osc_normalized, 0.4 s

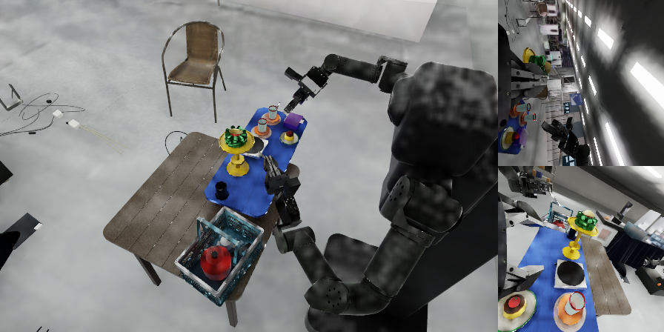R 501 -302 331, 42 76 -50, 23 -62 -75, 69. L 456 43 373, 64 -71 29, -72 -69 -9, 5. Camera 228 750 1192, 26 -60 -75, -92 -39 0

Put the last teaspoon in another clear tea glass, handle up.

[-0.176, 0.311, 0.044, 0.415, 0.066, 0.043, -0.31, -0.186, -0.042, 0.067, -0.168, -0.257, -0.216, 1.00]
